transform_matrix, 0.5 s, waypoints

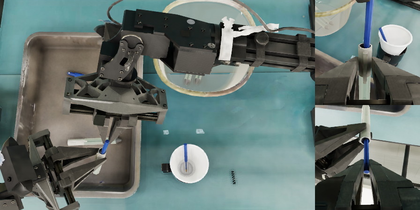R -58 80 247, -45 25 -86, -4 -97 -26, 5. L -85 105 178, 41 -85 -34, -88 -46 11, 14. Camera -157 -4 812, 26 0 -97, 1 -100 0
right matrix: 0.894 -0.037 -0.447 -0.058 0.084 -0.965 0.247 0.080 -0.441 -0.258 -0.859 0.247; gripper: 0.005
left matrix: 0.247 -0.880 0.406 -0.085 -0.256 -0.464 -0.848 0.105 0.935 0.105 -0.340 0.178; gripper: 0.014

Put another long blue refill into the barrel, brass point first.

right matrix: 0.894 -0.025 -0.448 -0.064 0.092 -0.967 0.238 0.085 -0.439 -0.254 -0.862 0.229; gripper: 0.000
left matrix: 0.248 -0.880 0.405 -0.085 -0.255 -0.463 -0.849 0.105 0.935 0.107 -0.339 0.178; gripper: 0.000
